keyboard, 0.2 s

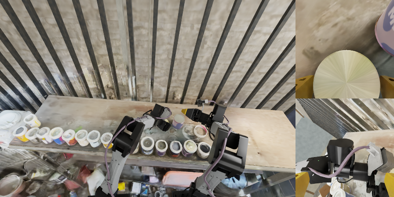R 222 658 510, -88 6 47, 33 78 53, 88. L 122 859 568, 46 78 42, 68 0 -73, 73. Camera 872, 1 73 68, 100 -1 0

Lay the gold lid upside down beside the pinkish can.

L> i1 z13
